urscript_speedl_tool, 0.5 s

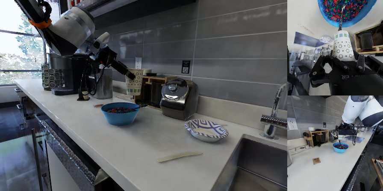R -39 57 625, 82 57 3, -4 2 100, 80. Camera 262, 1 21 98, 100 -3 0

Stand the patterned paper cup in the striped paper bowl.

speedl(in_tool([-0.097, -0.161, 0.210, 0.14, 0.01, 0.09]), a=5)
rq_move(21)
